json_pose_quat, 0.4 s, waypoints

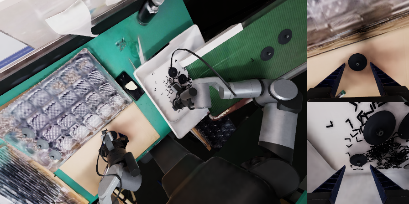R 184 -260 37, -28 2 -96, -5 -100 0, 76. L 280 165 21, 24 -6 -97, -23 -97 0, 82. Camera 540 26 753, -32 -21 -93, -54 -76 36
{"right": {"position": [0.184, -0.260, 0.037], "rotation": [0.005, -0.990, 0.027, 0.141], "gripper": 0.076}, "left": {"position": [0.280, 0.165, 0.021], "rotation": [0.014, 0.986, -0.116, 0.121], "gripper": 0.082}}

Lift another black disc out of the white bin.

{"right": {"position": [0.185, -0.261, 0.037], "rotation": [0.006, -0.990, 0.029, 0.141], "gripper": 0.073}, "left": {"rotation": [0.014, 0.986, -0.117, 0.121]}}
